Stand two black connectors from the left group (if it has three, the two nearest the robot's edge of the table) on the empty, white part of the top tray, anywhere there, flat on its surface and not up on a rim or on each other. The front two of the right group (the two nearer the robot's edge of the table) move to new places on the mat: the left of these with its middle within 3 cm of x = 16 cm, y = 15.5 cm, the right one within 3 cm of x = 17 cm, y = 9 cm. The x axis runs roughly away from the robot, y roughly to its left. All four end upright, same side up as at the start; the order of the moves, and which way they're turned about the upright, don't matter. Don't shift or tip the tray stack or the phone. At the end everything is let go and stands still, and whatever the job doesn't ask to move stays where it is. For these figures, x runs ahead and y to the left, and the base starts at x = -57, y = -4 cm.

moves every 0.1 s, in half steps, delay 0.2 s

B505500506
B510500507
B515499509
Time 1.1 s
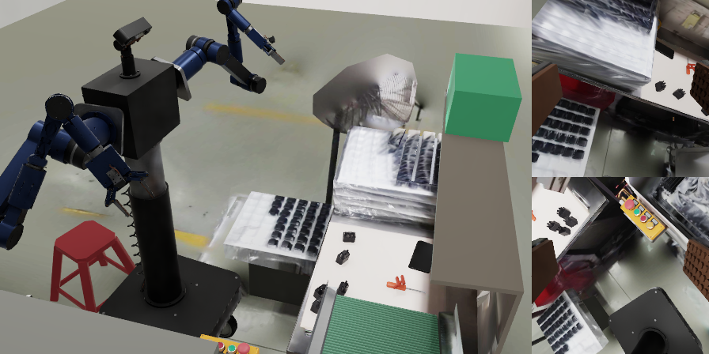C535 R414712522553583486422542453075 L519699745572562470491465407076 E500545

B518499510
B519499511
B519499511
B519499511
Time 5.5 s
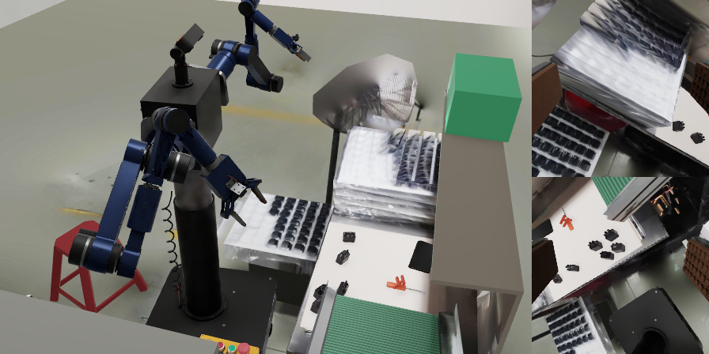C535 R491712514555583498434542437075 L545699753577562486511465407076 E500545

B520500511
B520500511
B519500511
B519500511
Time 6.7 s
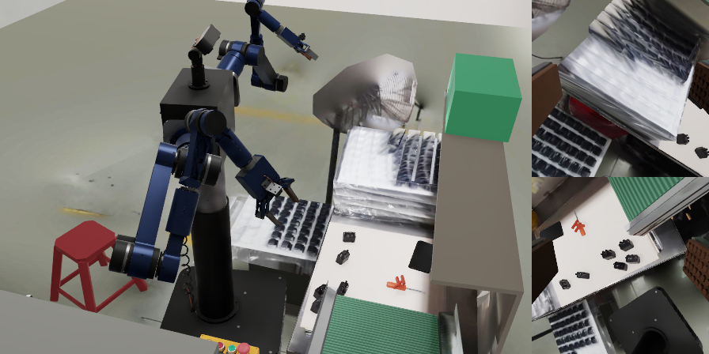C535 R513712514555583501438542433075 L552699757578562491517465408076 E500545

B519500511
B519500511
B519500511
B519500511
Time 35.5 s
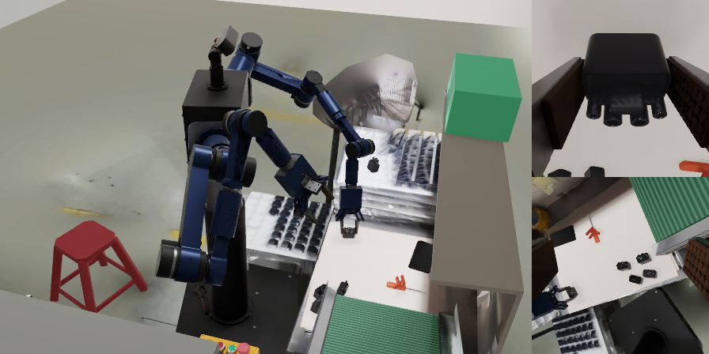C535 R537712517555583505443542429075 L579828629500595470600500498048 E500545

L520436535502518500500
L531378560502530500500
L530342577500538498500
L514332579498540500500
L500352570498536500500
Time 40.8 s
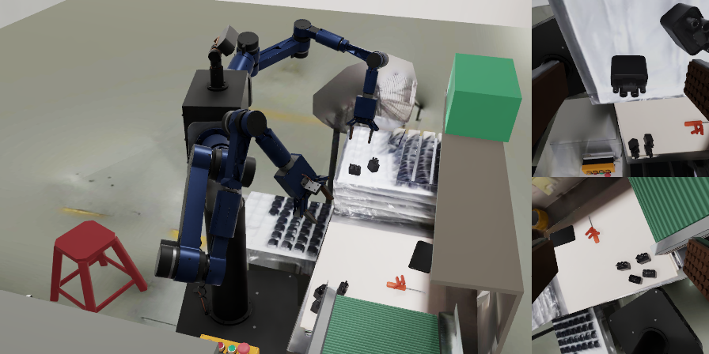C535 R536712517555583505443542429075 L595766700488596473591500459070 E500545

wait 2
R502500500
R506500498502506502500
R510500495504512504500
R516500493506516504500
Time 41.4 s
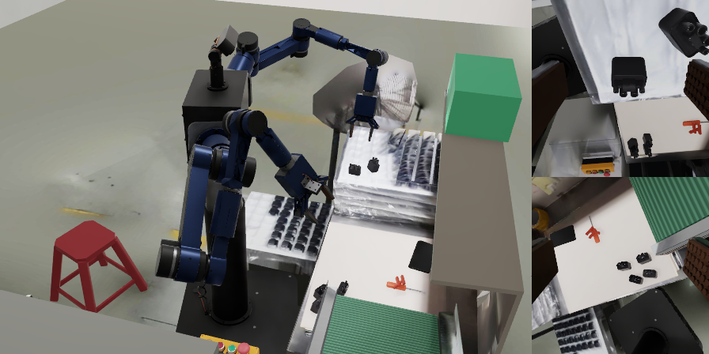C535 R537712517555583505443542430075 L595765701488596473591500459070 E500545

R522502493508522504500
R528506493510526505500
R534508492510528507500
R540514494511532509500
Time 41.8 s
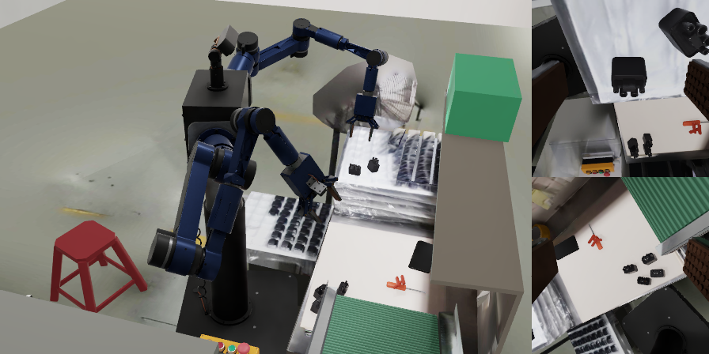C535 R541712516553585502432545442075 L595765701488596473591500459070 E500545

R546520498511534509500
R550530499510534507500
R556540505512534507500
R557556509515536511500
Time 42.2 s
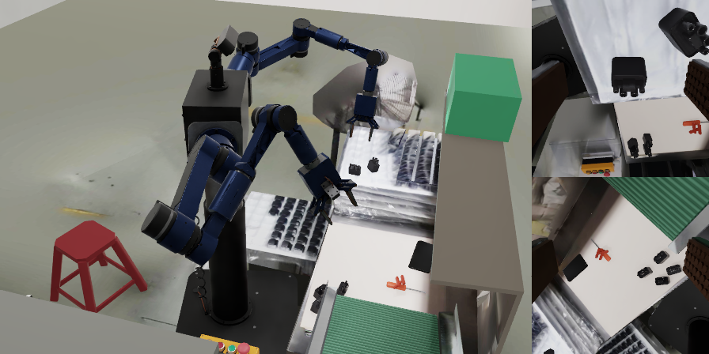C535 R551715515549587498418545466075 L595765701488596473591500459070 E500545

R555570515515536511500
R551586521515536513500
R547602525515534513500
R540616534515532513500
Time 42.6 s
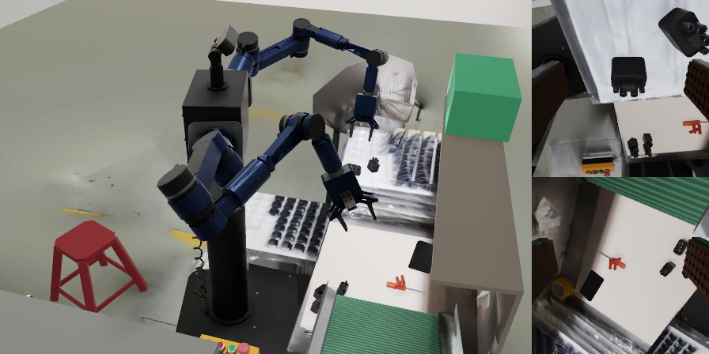C535 R564726518542591496409542497075 L595765701488596473591500459070 E500545

R526632537517532517500
R510640544519532519500
R496648546519532519500
R481652547519532521500
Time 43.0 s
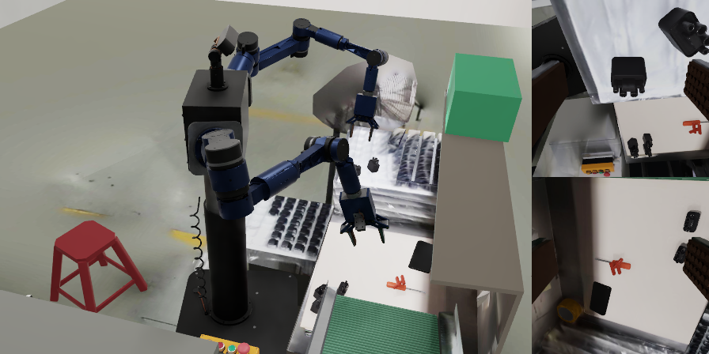C535 R573751525532595499409531527075 L595765701488596473591500459070 E500545

R465652550519532521500
R451646555519530521500
R439638553519528523500
R433626552517526523500
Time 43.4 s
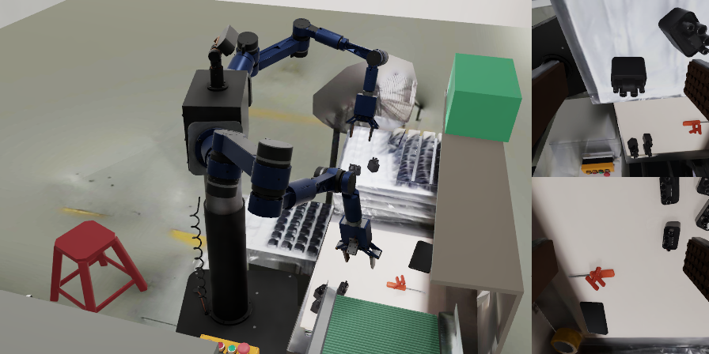C535 R570783536519598508416513553075 L595765701488596473591500459070 E500545

R431612550515526521500
R432592546515522517500
R436576539513518515500
R448560531509516514500
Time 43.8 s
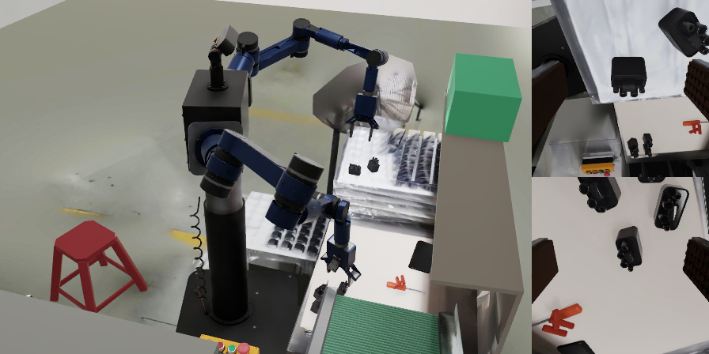C535 R557808547507598518428492569075 L595765701488596473591500459070 E500545

R461542522507512510500
R477522513504506506500
R490508505
hold
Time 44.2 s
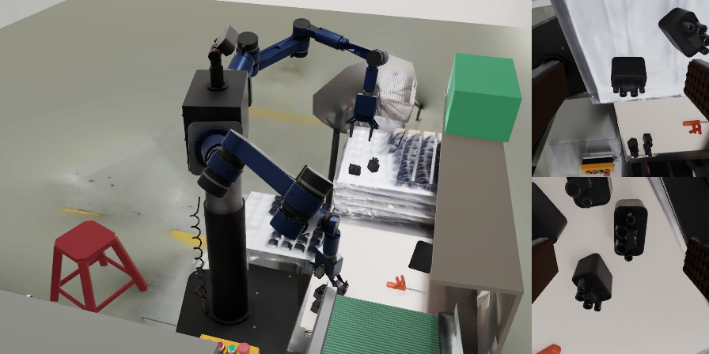C535 R547819553501597524437482576075 L595765701488596473591500459070 E500545

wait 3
R496512504500498500495
R492522508500498500495
R493526510500498500489
R494520508500498500489
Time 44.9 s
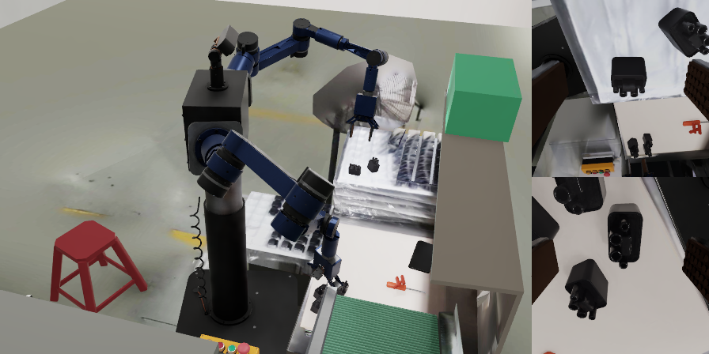C535 R546821554501597524437481576073 L595765701488596473591500459070 E500545

R496520506500500500489
R498524506500500500495
R498526506
R498528508
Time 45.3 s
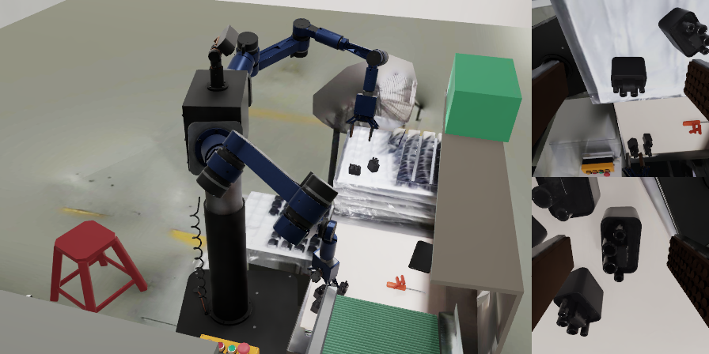C535 R545826555501597524436482575059 L595765701488596473591500459070 E500545

R498526508
R498512504500500502495
R498502500500500502495
R500500500500500500489
